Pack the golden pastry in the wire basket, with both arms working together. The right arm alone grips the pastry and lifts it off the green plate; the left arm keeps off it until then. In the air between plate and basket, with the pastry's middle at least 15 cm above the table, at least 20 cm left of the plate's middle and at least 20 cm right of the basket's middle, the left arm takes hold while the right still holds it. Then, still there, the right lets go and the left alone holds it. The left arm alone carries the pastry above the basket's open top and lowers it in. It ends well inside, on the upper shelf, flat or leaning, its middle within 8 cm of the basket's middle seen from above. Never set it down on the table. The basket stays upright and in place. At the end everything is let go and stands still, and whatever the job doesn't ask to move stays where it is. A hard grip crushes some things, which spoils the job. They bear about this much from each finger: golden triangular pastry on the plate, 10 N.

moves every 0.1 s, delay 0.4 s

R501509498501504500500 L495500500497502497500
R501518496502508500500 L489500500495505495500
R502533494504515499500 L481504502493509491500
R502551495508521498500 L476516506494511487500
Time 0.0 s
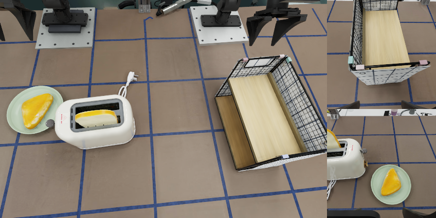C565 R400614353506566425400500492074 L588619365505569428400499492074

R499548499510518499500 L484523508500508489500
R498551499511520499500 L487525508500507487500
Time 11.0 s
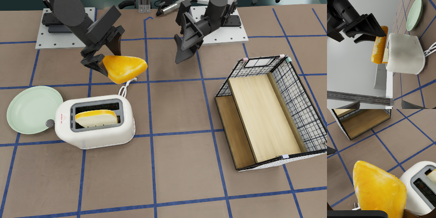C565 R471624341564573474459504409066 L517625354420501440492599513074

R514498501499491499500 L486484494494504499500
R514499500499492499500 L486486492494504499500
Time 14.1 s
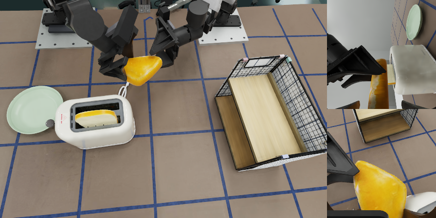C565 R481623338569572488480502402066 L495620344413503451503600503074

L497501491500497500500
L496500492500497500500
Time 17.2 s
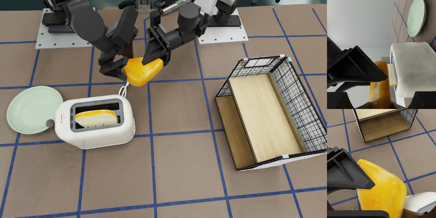C565 R481623338568572488480502402064 L490620340415504447503600502029

L499500502
L499500502
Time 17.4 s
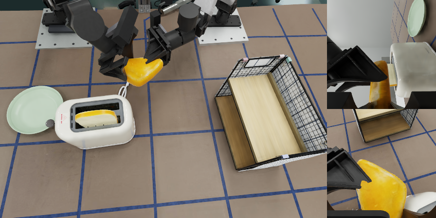C565 R481623338568572488480502402064 L490620340415504447503600502027

L498500502
L498500502
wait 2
R499499500500500500514
R499499500500500500510
R500499500500500500505
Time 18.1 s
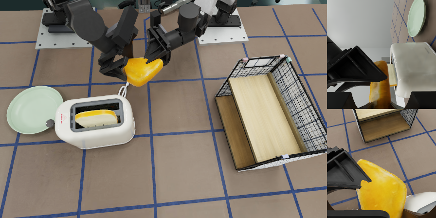C565 R481623338568572488480502402064 L490620340415504447503600502027

hold
L502500499
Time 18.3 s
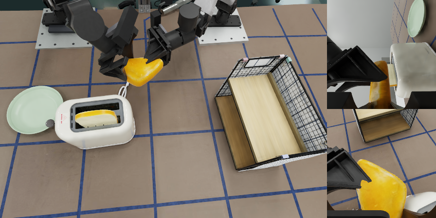C565 R481623338569572488480503402072 L490620340415504448503600502027

L502500498
R487499501 L502500499
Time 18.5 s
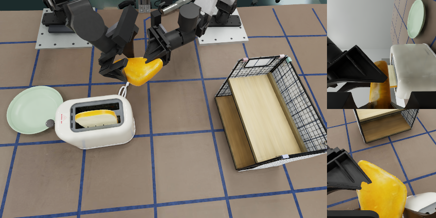C565 R481623338569572489481503402074 L490620340414504449503600502027

R475497503 L502500499
R463494508 L508497496501495500500
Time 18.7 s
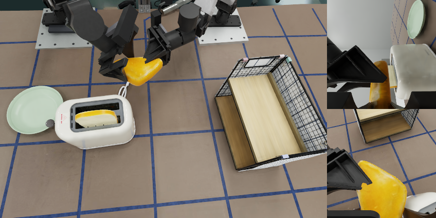C565 R481623338569572488481503402074 L490620340414504449503600502027

R456487509 L515493494502491500500
R457480507496499498500 L518491494502489500500
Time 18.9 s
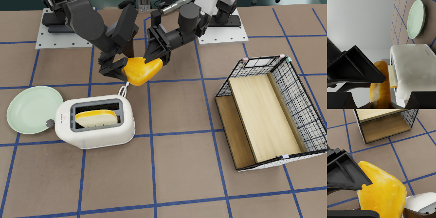C565 R481623339569572489481503402074 L490620340414504449503600502027

R460480506495499498500 L529481492502484501500
R464484507495498499500 L539471490503480501500
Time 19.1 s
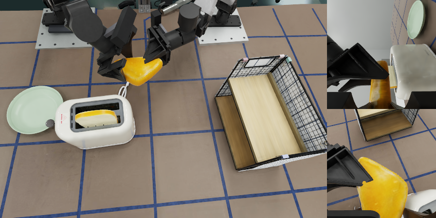C565 R477625340568573491480506402074 L490620340414504449503600502027

R472491507497498500500 L537467493501481502500
R482495505498498500500 L542464491500479504500
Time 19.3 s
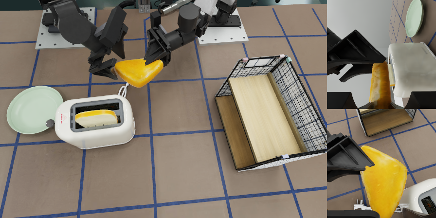C565 R470623341568573490479506402074 L491622339416507446505600505027

R489497504 L546468489502477503500
R492498504 L541474490503480503500
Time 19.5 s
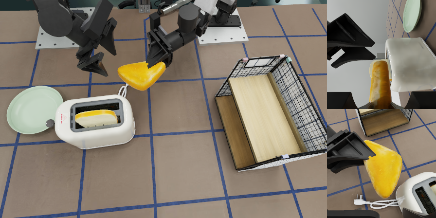C565 R465620341569572489479505402074 L495622338421511440508599509027

R492498504 L544468489502478504500
R492497504 L546461488501476504500
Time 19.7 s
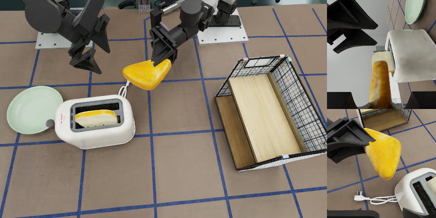C565 R462619341569571489479504402074 L499617336426511434507599509027

R491498503 L540458489499479505500
R493496502 L543452488497478506500
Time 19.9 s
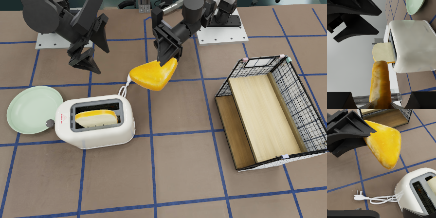C565 R463619342570571489480505402074 L506618334435516426508599514027

R495497501 L546453489498476505500
R498498501 L540459492498480505500
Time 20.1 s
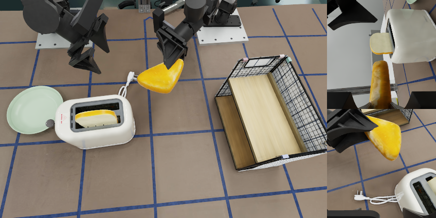C565 R462619342569571490481505402074 L510618333441520422509598519027

R499501500 L543459492498478505500
R499502499 L547460491499476505500
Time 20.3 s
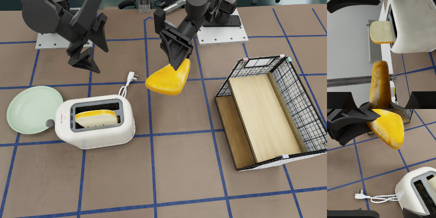C565 R461619342569571489481504402074 L515614331448520417507598520027

L541462494498480505500
L544461493497478505500
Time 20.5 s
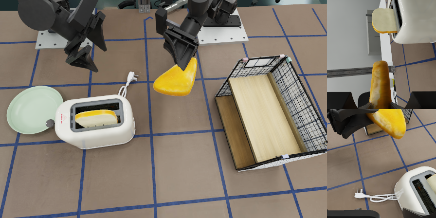C565 R461618343570571489481503402074 L521612329459523412506597523027

L547465493499476504500
L539468495497480504500
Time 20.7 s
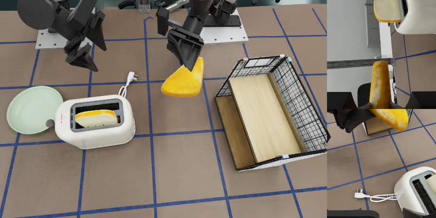C565 R461618343570571489481503402074 L525611327466526410506597525027

L542470493497478504500
L546480492501476503500
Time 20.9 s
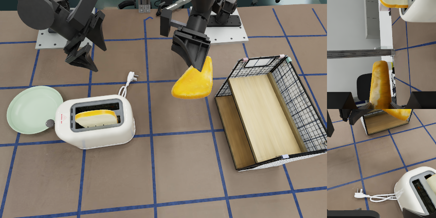C565 R460618343570571489481503402074 L531608326475526407503596526027

L537484493500480503500
L540488491500478503500
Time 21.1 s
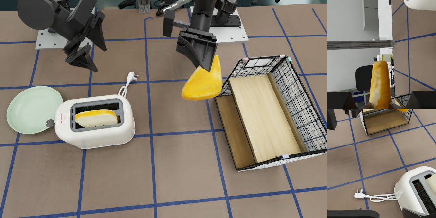C565 R460618343570571489481503402074 L536604324484526405500596526027

L543494491502476502500
L535495493501480502500
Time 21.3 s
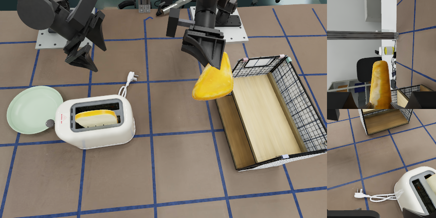C565 R460618342570571489481503402074 L543600323496528404498596528027

L539494493501478502500
L542493493502477502500
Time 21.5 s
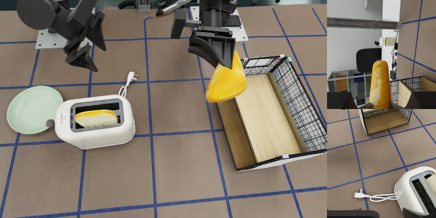C565 R460618342570571489481503402074 L547599322502528404496596528027

L534492494499481503500
L539493494499479502500
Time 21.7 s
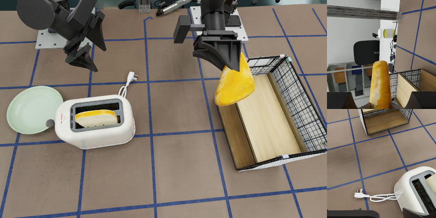C565 R460618342570571489481503402074 L554600320515531406493595531027

L542494493501476501500
L533494494500480502500
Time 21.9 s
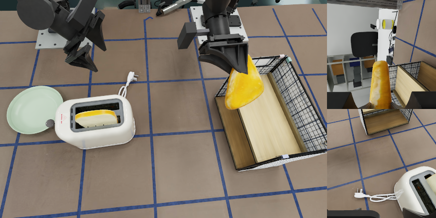C565 R460618343570571489481503402074 L558600319521534408492594533027

L537497494499479502500
L540499494500477501500
